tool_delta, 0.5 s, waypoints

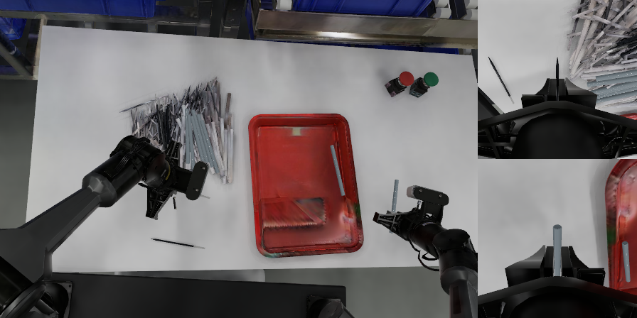R 485 799 53, 7 94 34, -97 0 23, 8. L -38 797 116, 21 98 -6, 27 0 96, 2. Camera 863, 13 97 22, 99 -14 0

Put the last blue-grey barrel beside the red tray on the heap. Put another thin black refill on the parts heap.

R483612482490500484492 L519542473488494435498
